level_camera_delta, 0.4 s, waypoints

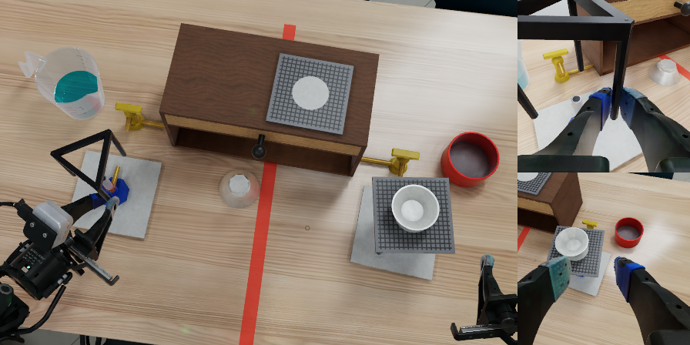R 263 649 118, -9 50 86, 99 0 10, 35. L -199 797 226, 59 22 78, 80 0 -61, 7. Camera 899, 0 95 31, 100 0 0

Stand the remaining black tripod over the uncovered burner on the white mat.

R500501500501499500501 L498560500498500500493
